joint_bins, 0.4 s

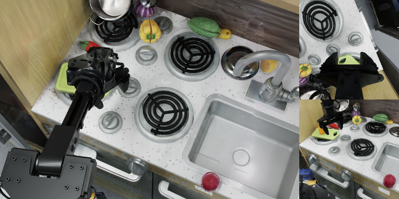R joints 18 1 28 2 58 -45, 268 98 109, 4 0 -100, -90 44 -3, 50. Camera -5 -132 850, 37 19 -91, 45 -89 0

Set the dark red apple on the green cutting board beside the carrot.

86 111 156 129 113 68 253
